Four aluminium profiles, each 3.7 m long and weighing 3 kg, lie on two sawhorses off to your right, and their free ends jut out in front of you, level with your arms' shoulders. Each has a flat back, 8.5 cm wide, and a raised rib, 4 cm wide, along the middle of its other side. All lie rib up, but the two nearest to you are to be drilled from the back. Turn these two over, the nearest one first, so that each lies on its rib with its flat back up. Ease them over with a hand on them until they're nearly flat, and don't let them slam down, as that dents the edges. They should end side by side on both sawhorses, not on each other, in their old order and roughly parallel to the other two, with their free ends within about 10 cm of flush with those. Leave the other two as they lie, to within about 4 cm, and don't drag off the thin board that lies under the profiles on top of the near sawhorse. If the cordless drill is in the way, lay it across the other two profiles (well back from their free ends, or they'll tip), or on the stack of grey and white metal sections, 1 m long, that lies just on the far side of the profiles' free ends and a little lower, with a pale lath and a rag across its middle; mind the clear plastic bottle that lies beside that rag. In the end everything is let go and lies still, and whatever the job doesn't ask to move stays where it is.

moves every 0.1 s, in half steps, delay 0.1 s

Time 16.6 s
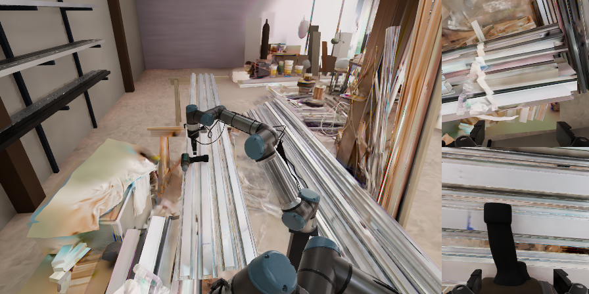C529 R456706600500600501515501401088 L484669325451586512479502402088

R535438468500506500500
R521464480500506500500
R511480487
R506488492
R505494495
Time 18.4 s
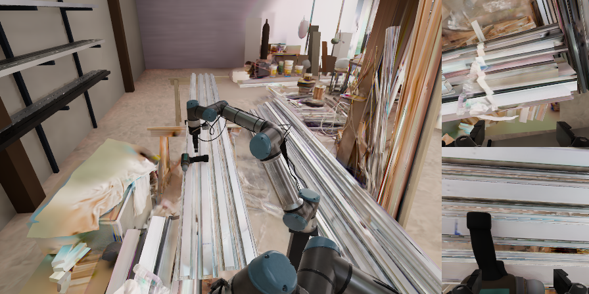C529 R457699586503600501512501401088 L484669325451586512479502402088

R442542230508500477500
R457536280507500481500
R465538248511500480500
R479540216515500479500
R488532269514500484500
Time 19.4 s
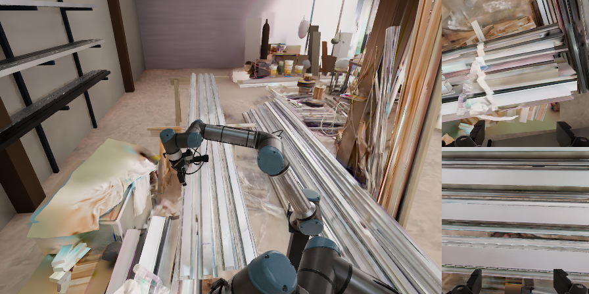C529 R451707512521597515514512402088 L484669325451586512479502402088

R569532216530496490500
R556524292523496494500
R583526254530494496500
R613528221537492500500
R598524271531492500500
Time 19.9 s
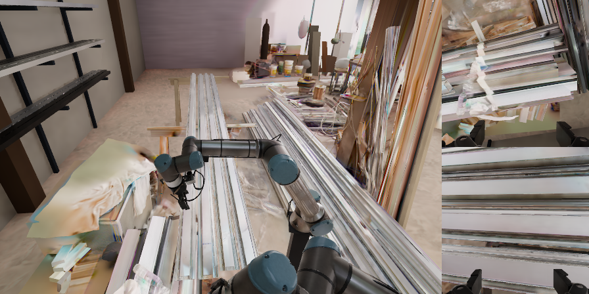C529 R460711473523593529517526405088 L484669325451586512479502402088

R628524246535490505500
R598518318526492505500
R629518293532490510500
R658518277535488515500
R634516319528490513500
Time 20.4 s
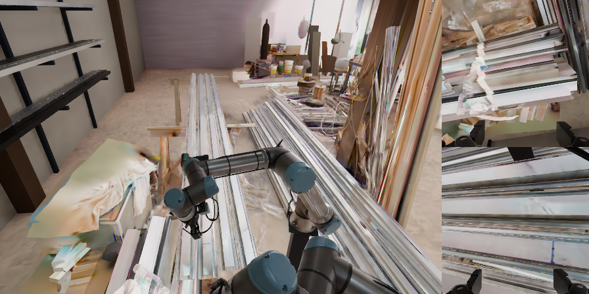C529 R478713439519587546520542412088 L484669325451586512479502402088

R658516308530486519500
R675514310531484523500
R642512352524486519500
R658512350525486522500
R664510356523484525500
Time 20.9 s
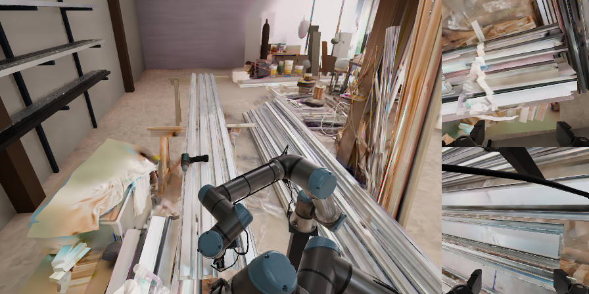C529 R502715411506580559521557420088 L484669325451586512479502402088

R674510360522484527500
R672510371520482530500
R659508391518484528500
R632508415514486523500
R597506439511490518500
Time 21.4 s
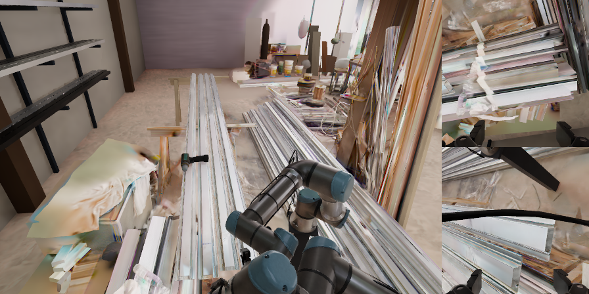C529 R527715392490573567519568429088 L484669325451586512479502402088

R562506463507492511500
R536506478503496505500
R518506489
R507506494
R503504497
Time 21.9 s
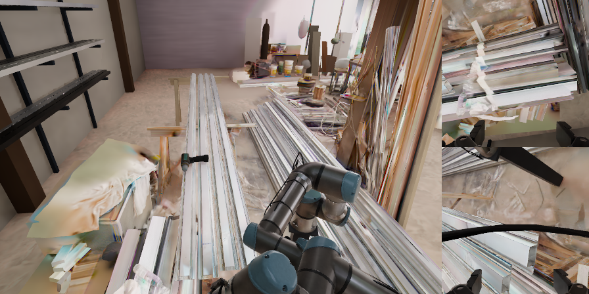C529 R534715387484571568518570431088 L484669325451586512479502402088

R502504499
R500504500
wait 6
R499510504507500502500
R500522508514500505500
R501532512520500505500
R503532512520498505500
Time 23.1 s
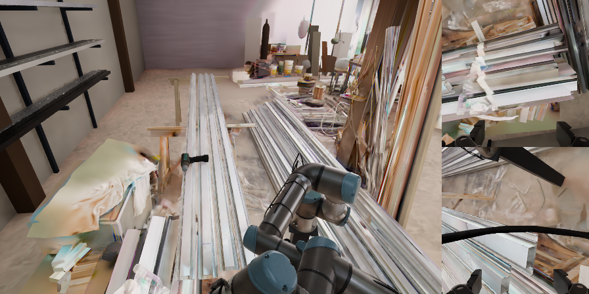C529 R534718388484569571517573433088 L484669325451586512479502402088

R502536514524498506500
R500536516527498507500
R499538519531498508500
R500530515524500506500
R498528517527500507500
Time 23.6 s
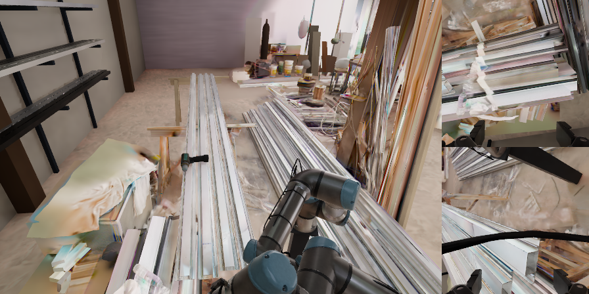C529 R534723390482558580515582444088 L484669325451586512479502402088

R496528518529500509500
R497528519531498508500
R496530522536498509500
R495530526538498510500
R496526522534498510500
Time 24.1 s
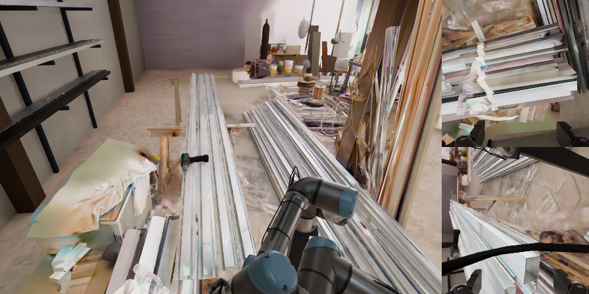C529 R534728394479543588511590458088 L484669325451586512479502402088

R494524524536498509500
R494522524536498509500
R496518522531498508500
R494516522531498508491
R494514522531500508491
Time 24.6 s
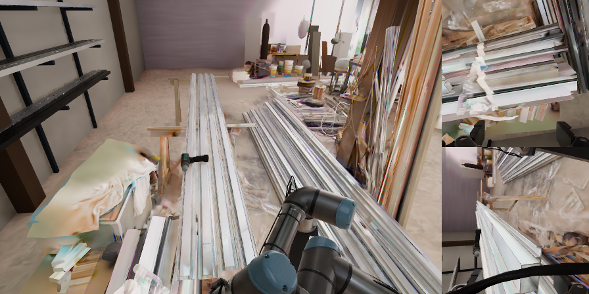C529 R533731397478527594508596474088 L484669325451586512479502402088

R493512520529500507491
R493510520527500507490
R493510520524500506488
R495508520522498506489
R496506516518498506489
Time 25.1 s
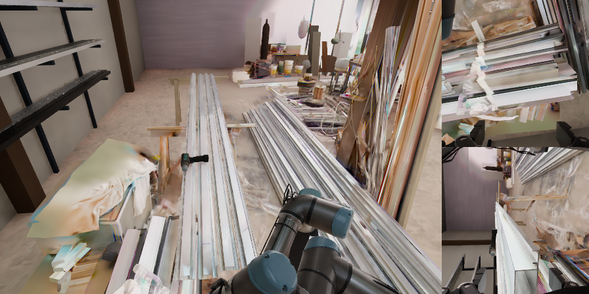C529 R532734401477511597504599489078 L484669325451586512479502402088

R495504514518498504479
R495504514516500504487
R495504512516500504489
R496502509511500503460
R497500505507500502460
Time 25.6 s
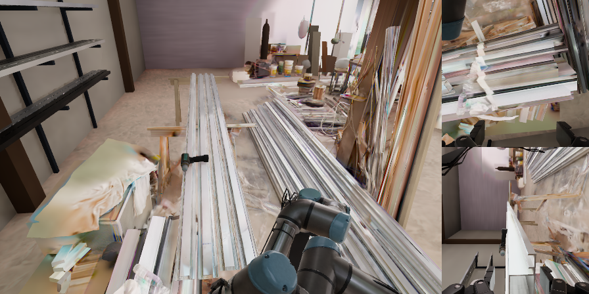C529 R532734403476503597502600498058 L484669325451586512479502402088

R499500502504500501460
R498500501502500501460
R500500500500500500460
R500498500500500500473
R500496500500500500473
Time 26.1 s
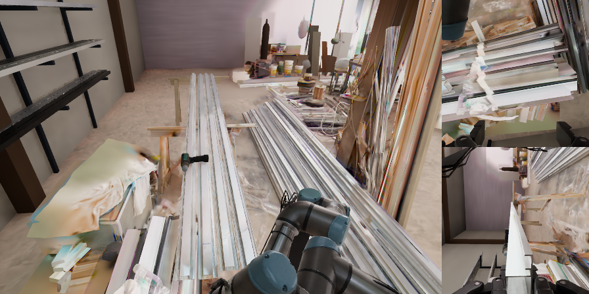C529 R532735404476500597501600500028 L484669325451586512479502402088

R500496500500500500472
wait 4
R500494500
R500490500
R500478500
R500468500
R500472500
R500478500
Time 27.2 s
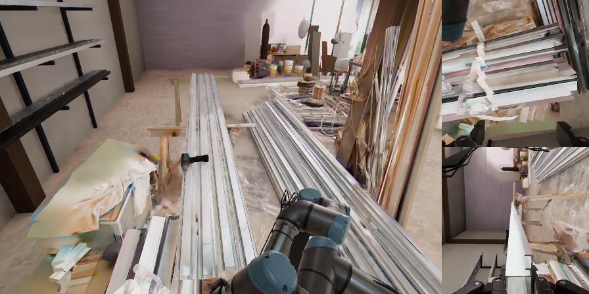C529 R532733404476500597501600500028 L484669325451586512479502402088

R500486500
R500492500
hold
hold
hold
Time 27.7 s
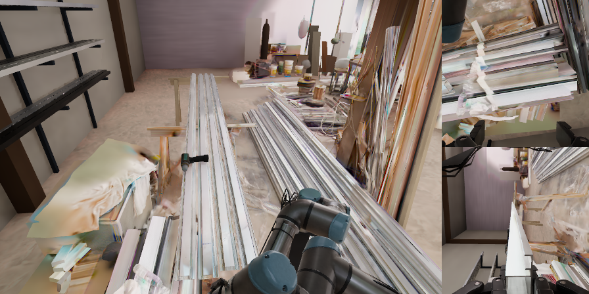C529 R532730404476500597501600500028 L484669325451586512479502402088

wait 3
R504498499498498517490
R508492498496498532490
R512486499494498547490
R516482500495498557490
R516482500494500562490
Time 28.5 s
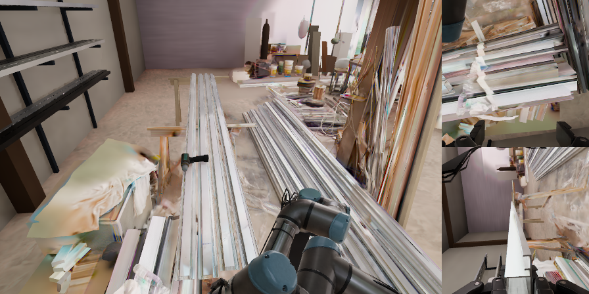C529 R532729404476499597490600499028 L484669325451586512479502402088

R518482499495500566490
R518484499495500566490
R518486499495500568490
R519488501495500568490
R519488501495500568490
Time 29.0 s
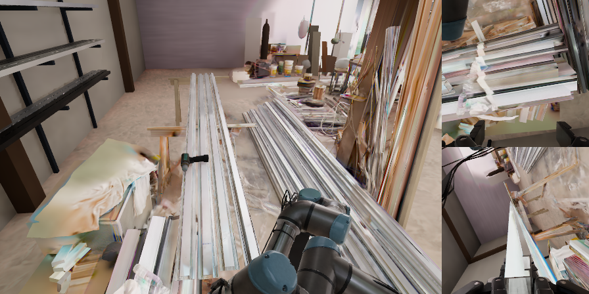C529 R535726404477494597454589495028 L484669325451586512479502402088

R519488501495500568490
R519490501495500566490
R519490501495500566490
R519492501495500566490
R519492501495500568490
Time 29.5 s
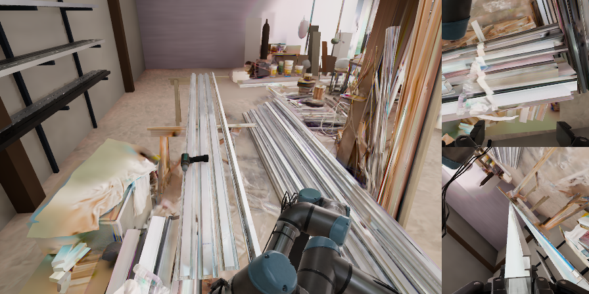C529 R537723404481490598426567492028 L484669325451586512479502402088

R518494499495500568490
R518496499495502568490
R518498499495502568490
R519498501495502568490
R519500501495500568490
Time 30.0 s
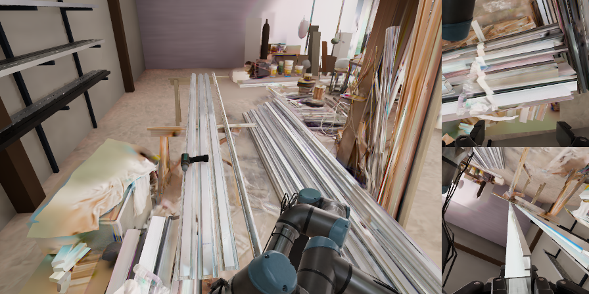C529 R540722404485487598409540491028 L484669325451586512479502402088

R519502501495500566490
R519502501495500566490
R517504502495500566490
R517506502495500568490
R517508502495502568490
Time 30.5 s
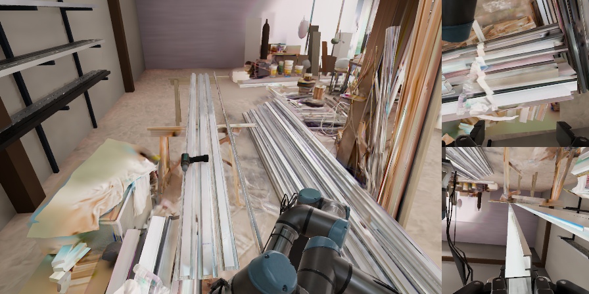C529 R543721405491486599400502491028 L484669325451586512479502402088

R519510501495502568490
R519512501495502568490
R519512501495502568490
R519514501495500566490
R519516501495500566490
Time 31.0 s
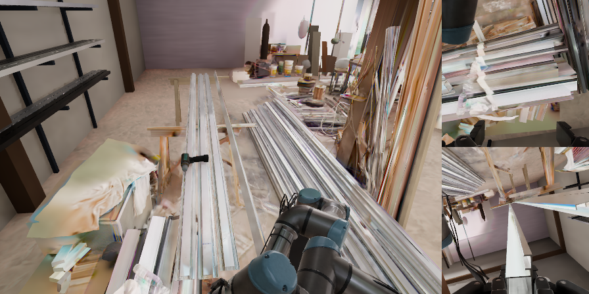C529 R545722405496487599406467492028 L484669325451586512479502402088

R519518501495500566490
R519518501495500568490
R519516501495502568490
R519516501495502568490
R519516501495502568490
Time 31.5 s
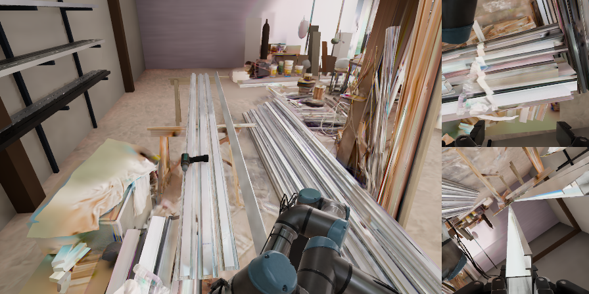C529 R548725405501489599423436493028 L484669325451586512479502402088

R519518503495502568490
R519518503495500566490
R518520504494500564490
R515516502495500551490
R513516501496500547490
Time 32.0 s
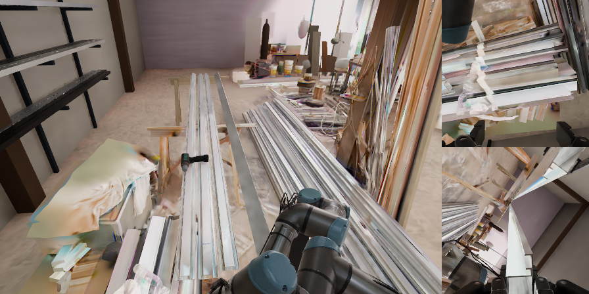C529 R551728405504493600450414496028 L484669325451586512479502402088

R513514501497500542490
R513514501497500542490
R511510501498500532490
R511510501498500530490
R510510499497500528490
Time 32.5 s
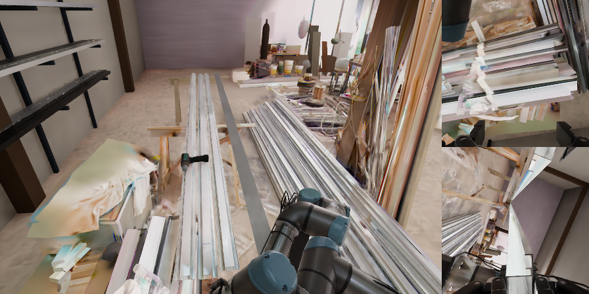C529 R552730405505496600468405498028 L484669325451586512479502402088

R508510500497500528490
R508510500497500528490
R508508500499500525490
R508508500498500523490
R508508500499500521490
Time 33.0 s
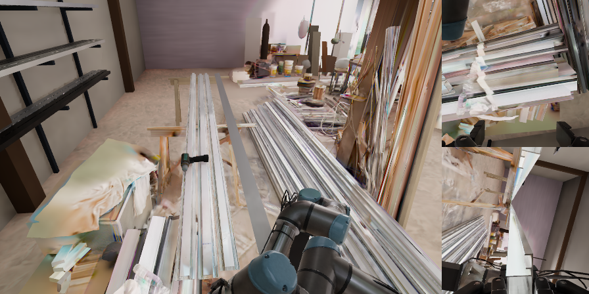C529 R553731405506498600482402499028 L484669325451586512479502402088

R509508502499502519490
R509508502499502519490
R509508502499500519490
R506506500499500519490
R506506500499500519490
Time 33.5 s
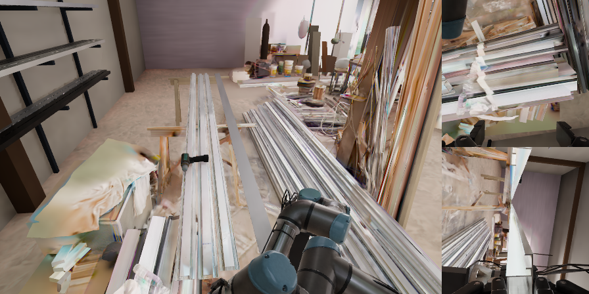C529 R554732405506500600493400500028 L484669325451586512479502402088

R504506501500500515490
R504508501501500510490
R504508501
R502508501
R502506501
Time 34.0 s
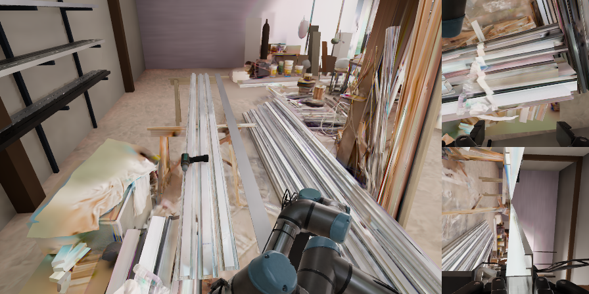C529 R554733405506501600499400501028 L484669325451586512479502402088

R502506499
R502504499
R502504499
R502504499
R502504499
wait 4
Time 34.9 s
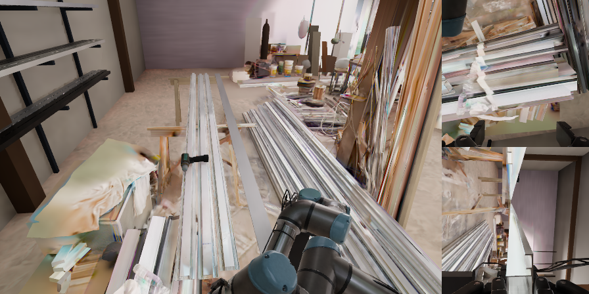C529 R555734405506500600499400500028 L484669325451586512479502402088

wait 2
R500500500500500500516
R500502500500500500516
R500502500500500500540
R499500498500500500540
R501498487484500500540
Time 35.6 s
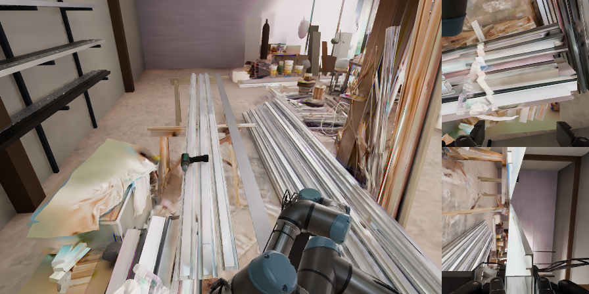C529 R555734405506500600499400500044 L484669325451586512479502402088

R500496477467500501540
R501488467451502503530
R504476460441502503520
R505464455437502505517
R504454451435500505506
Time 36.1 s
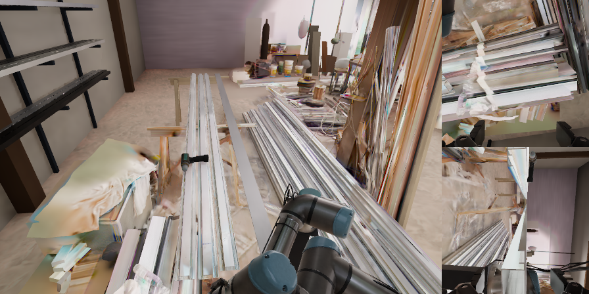C529 R555733402507517598499401517085 L484669325451586512479502402088

R504440451433500506500
R503430449433500506500
R503418449433500506500
R503408449433500504500
R502426462447486479500
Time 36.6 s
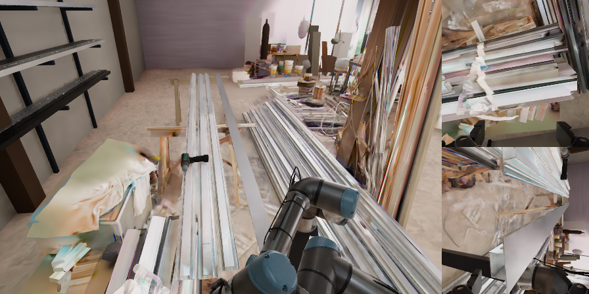C529 R556723394507552585502415552088 L484669325451586512479502402088

R500446475461468457500
R498468486473440422500
R498482494481416397500
R499490498484398378500
R498494501487386367500
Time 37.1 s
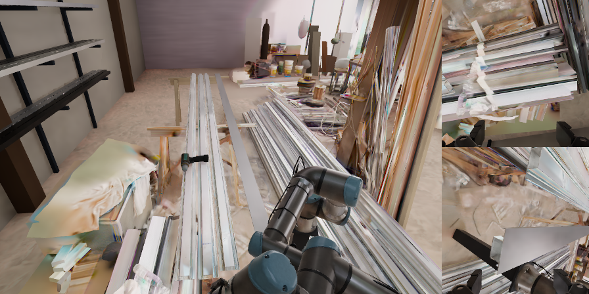C529 R556717391507564577467429562088 L484669325451586512479502402088

R498496501487382361500
R498498501486378357500
R498498501487374352500
R498498501486372348500
R498498501487368344500
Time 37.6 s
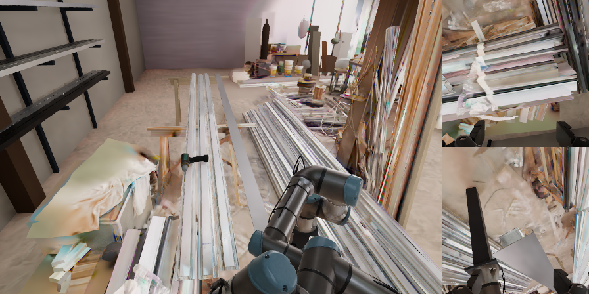C529 R556717390506564576406477527088 L484669325451586512479502402088

R498498501486364340500
R498498501487366342500
R498500501487368344500
R498500501490396376500
R498500501492422407500
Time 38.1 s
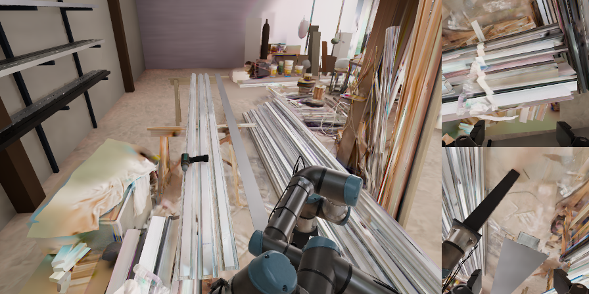C529 R556716390506564576419548466088 L484669325451586512479502402088

R498500501494448438500
R498500501497470466500
R498500501498486484500
R498500501500494492500
hold
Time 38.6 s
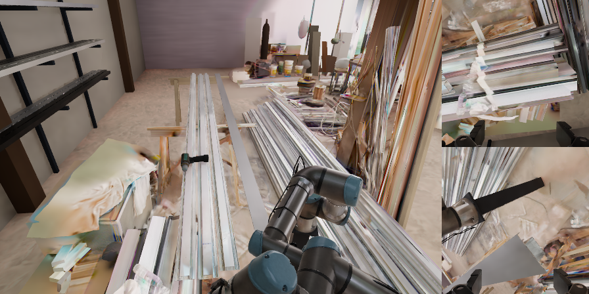C529 R556716390507564576444566450088 L484669325451586512479502402088

hold
hold
hold
hold
hold
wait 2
